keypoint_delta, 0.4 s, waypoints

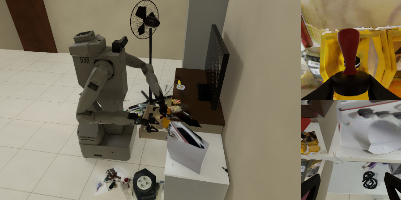R 59 1105 1219, 93 35 -12, -13 -1 -99, 89. L 147 1208 1505, 29 96 -4, 23 -3 97, 43. Camera 1641, 0 56 83, 100 0 0

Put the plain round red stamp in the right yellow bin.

L508497503502498456522495538
